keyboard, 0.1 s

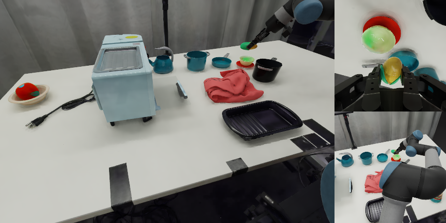R 440 288 904, -48 81 34, -58 -1 -81, 30. Camera 416, -2 63 78, 100 4 0

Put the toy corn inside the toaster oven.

> a16 r7 s10 q2 j1 x29
